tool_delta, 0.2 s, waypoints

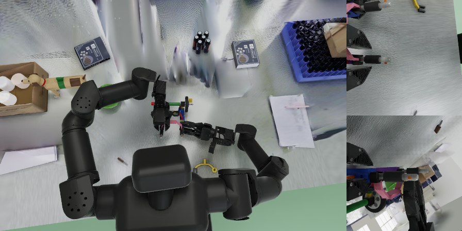R 41 1132 292, -96 13 26, 6 -79 61, 23. L -62 1075 266, -1 89 -45, -100 0 2, 32. Camera 1224, -1 96 30, 100 1 0

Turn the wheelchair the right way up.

R500500500500500500477 L499500486500500500499
